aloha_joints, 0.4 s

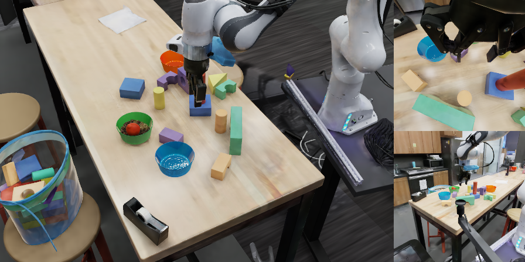R joints -6 1 6 -121 1 126 1, 557 7 137, 3 1 -100, -3 -100 -2, 63. Camera 865 1011 986, -22 -69 -69, -96 30 0
[-0.102, 0.011, 0.111, -2.118, 0.012, 2.194, 0.023, 0.71]

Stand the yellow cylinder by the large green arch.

[-0.152, 0.211, 0.065, -1.860, -0.018, 2.101, -0.065, 0.72]
